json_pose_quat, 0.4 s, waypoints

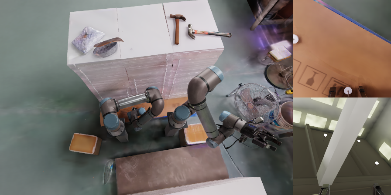R -333 -644 1205, -72 -50 47, 35 -86 -38, 62. L 267 73 155, 27 16 -95, -50 87 0, 33. Camera -340 44 2097, 38 -5 -92, -12 -99 0
{"right": {"position": [-0.333, -0.644, 1.205], "rotation": [0.068, 0.444, 0.259, -0.855], "gripper": 0.062}, "left": {"position": [0.267, 0.073, 0.155], "rotation": [0.150, -0.255, 0.954, 0.042], "gripper": 0.033}}

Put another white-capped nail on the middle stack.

{"right": {"position": [-0.332, -0.644, 1.205], "rotation": [0.068, 0.445, 0.260, -0.854]}, "left": {"position": [0.267, 0.073, 0.148], "gripper": 0.032}}
